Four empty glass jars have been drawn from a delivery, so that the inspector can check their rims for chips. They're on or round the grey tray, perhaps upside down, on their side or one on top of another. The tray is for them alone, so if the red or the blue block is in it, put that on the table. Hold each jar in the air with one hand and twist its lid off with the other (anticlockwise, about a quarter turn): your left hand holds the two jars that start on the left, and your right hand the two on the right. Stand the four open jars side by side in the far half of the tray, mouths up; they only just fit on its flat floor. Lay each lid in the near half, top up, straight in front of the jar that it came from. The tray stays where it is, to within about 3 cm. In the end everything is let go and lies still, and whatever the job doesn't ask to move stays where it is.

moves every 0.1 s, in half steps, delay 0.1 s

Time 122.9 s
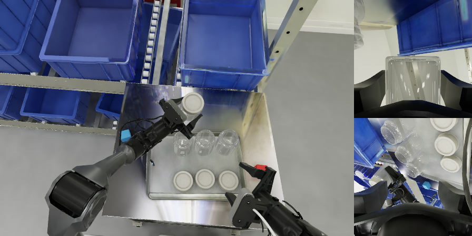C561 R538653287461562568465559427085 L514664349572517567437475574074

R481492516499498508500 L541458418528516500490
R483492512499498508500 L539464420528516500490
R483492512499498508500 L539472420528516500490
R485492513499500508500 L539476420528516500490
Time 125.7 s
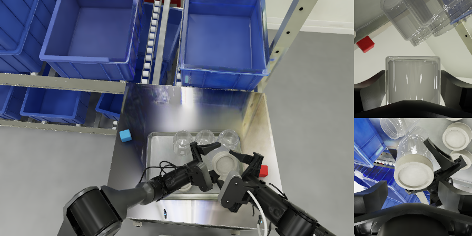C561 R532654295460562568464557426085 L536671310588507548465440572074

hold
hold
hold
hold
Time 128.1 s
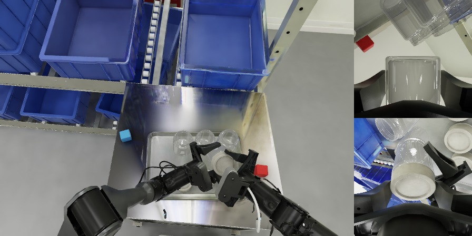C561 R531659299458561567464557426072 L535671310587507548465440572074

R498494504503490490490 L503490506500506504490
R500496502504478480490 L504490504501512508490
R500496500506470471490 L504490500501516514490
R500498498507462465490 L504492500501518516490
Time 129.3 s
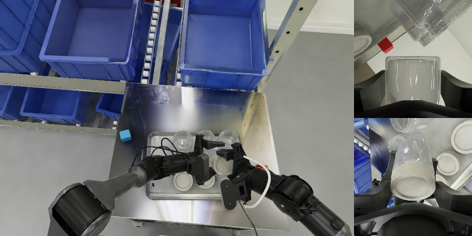C561 R532660299458577548530562427071 L536673310593528522500438578074

R501494490500466474490 L493500517500508520490
R503494488500466474490 L494502519500506520490
R503494488500466472490 L494504521500506520490
R505494488500466472490 L494502525500504518490
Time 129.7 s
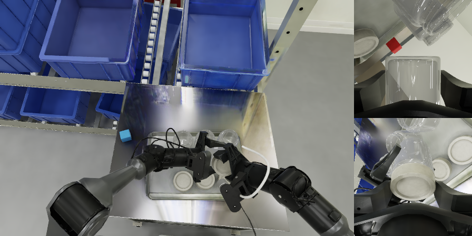C561 R532660298462582542552557436071 L536672309593535513512438578074

R505496488500466472490 L494502529500502518490
R505496486500470474490 L496504528499500514490
R502498482498474478490 L496504528501498512490
R502494480497486488490 L498504528501494508490
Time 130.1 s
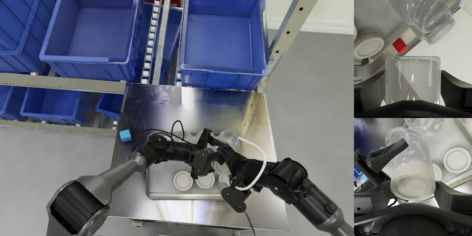C561 R532659298467587536572548449071 L535672309590544505526440575074

R504488480495494494490 L498502528500488504490
R504484476 L499502530500486500490
R506480473 L499502532500484500490
R506480473 L499502532500484500490
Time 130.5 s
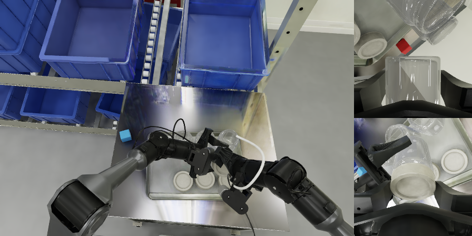C561 R532659297469588535575545452071 L535672309589546502529440575074

R506478473 L499500530500484500490
R506476471 L498500528500486500490
R505476467494502503490 L500498520500490498490
R505478467494502503490 L501498512500494498490
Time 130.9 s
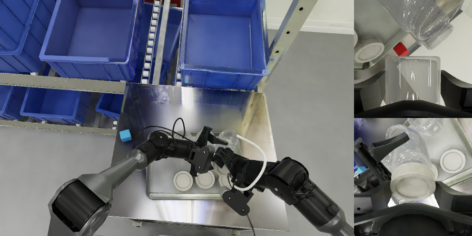C561 R532657296469589535575545452071 L535673312589546507525440576074

R504480472496502504490 L500498504
R502484476
R502488480
R502490480
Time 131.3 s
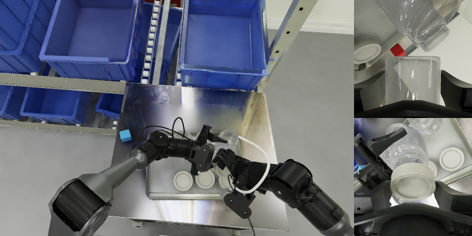C561 R533656295469588535575545452071 L535673313589545509523440577074

R502490482
R502490482
R503494484
R501496488
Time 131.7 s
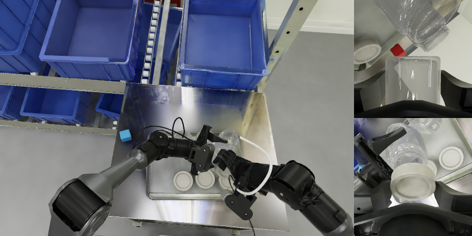C561 R533654293469588535574546451071 L535673313589545509523440577074

R499500492
R500502496
hold
hold
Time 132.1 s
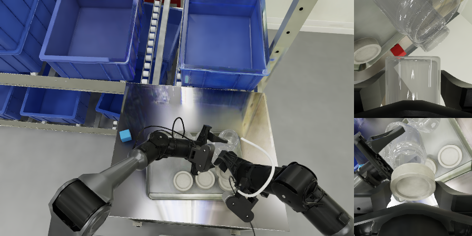C561 R533654293469588534574546450071 L535673313589545509523440577074

R497498494498504502490 L496496498
R497494490498506504490 L490494497496500498490
R488488479495512507490 L484490497494498497490
R481484472493516511490 L480488498492496495490
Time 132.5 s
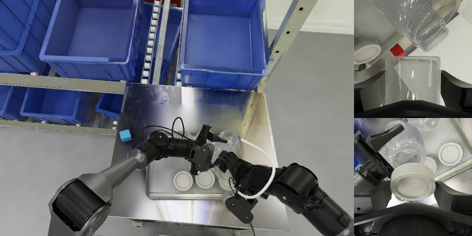C561 R532653291468588534572546448071 L535673313589545509523440577074

R473488462487524513490 L470482499489494493490
R464488459485530517490 L464478499487494491490
R455508466481536516490 L450474500485492489490
R448528477479538514490 L442472501483490487490
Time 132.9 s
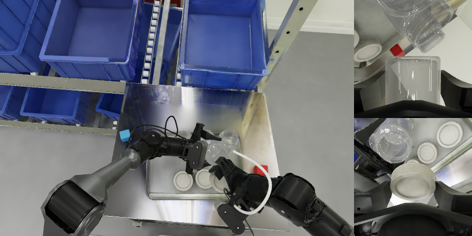C561 R526652283465588531559546434071 L528671314590543510518443580074

R445546491477540510490 L430470500478488484490
R442562503477540508490 L424470499476486482490
R439566513477540508490 L417472497476484482490
R437562520479538510490 L417474495476484482490
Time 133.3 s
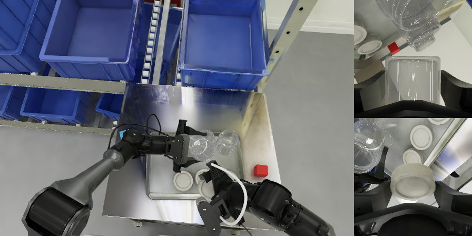C561 R518660281467591526540538417071 L516666316591538515507450586074

R451544518485528507490 L439482493481488486490
R449538519487526509490 L439490493478488484490
R446538521485528511490 L431496494477484484490
R447534519487526511490 L439500491478486484490
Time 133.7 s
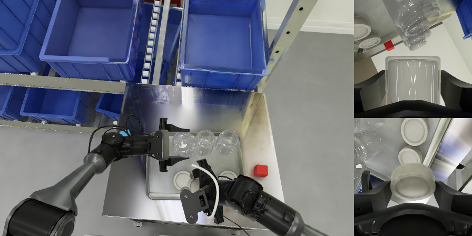C561 R512668283469592523526531409071 L505664316592535520497456590074

R446536521487528511490 L436510500477482484490
R442536525485528511490 L432520504475480484490
R450528524489524511490 L444522501475484486490
R448528525489526513490 L451536508473482486490
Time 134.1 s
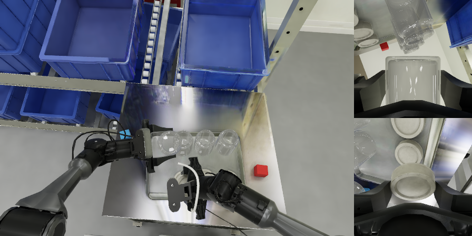C561 R503676286469593519509522403071 L491666318590532529482466592074

R446528527487528513490 L455550514469482487490
R450522526489526513490 L467554511471484487490
R446522529487528515490 L476568518467484487490
R441522533487532517490 L482576524465482485490
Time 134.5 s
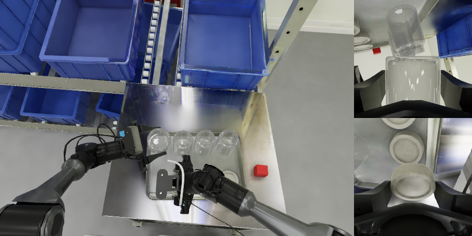C561 R496683289468593516494515401071 L484672322587533536470477593074

R454510526491524515490 L491560515471488489490
R456508524491524515490 L505556514473490486490
R454506526491524515490 L519554514475494484490
R450506530491526517490 L529558515478496480490
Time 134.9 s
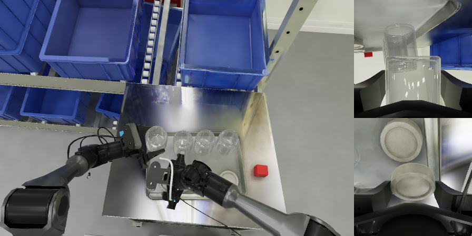C561 R489688291467593514481508402071 L483679326585534539462489592074

R450508530492526519490 L539554511484498477490
R466516523495520514490 L536550501490502481490
R479524518497514510490 L531544491497506484490
R491524515501506508490 L523536488501508488490
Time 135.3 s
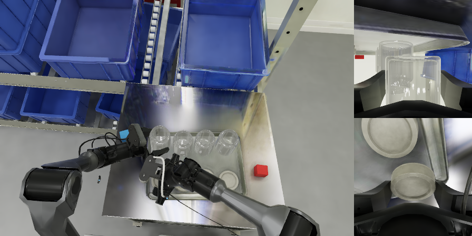C561 R482696294464593513468500405071 L486691330585533542456501590074

R499522514503502506490 L519530486501508492490
R501514512 L517518486501508492490
R501506512504498504490 L517510486501508494490
R499494510506498503514 L517502484503510494514
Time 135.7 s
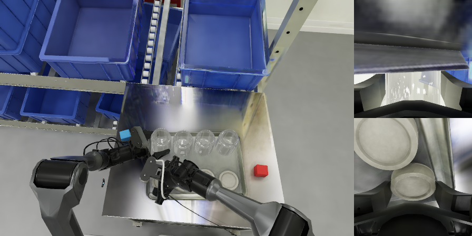C561 R483702294464593512466499406071 L486696331584534543454501589074

R499486510506498503512 L517498484503510492512
R499486510504500504508 L517498482501510492510
R499482508504500504500 L516500478499510492500
R499480508504500504500 L516504477497510494500
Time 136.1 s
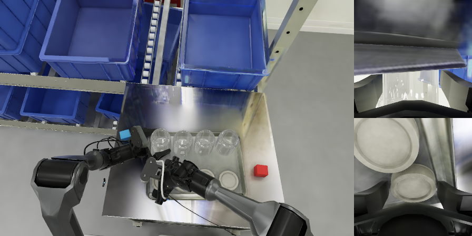C561 R483703295465593512466499406082 L486696332584532544454500589085

R499478508507498505500 L516504477497510494500
R499480508504498504500 L514504479497510494500
R501482508 L510506481498508496500
R501476506 L499500484
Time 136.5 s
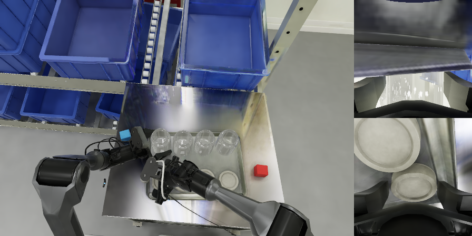C561 R483703295464592512467500406082 L488696331586530541456502590085

R500470502 L489494487498502502500
R508448501500502502500 L476478480
R516430503 L467464473496502500500
R543434506496506502500 L463458473496498500500
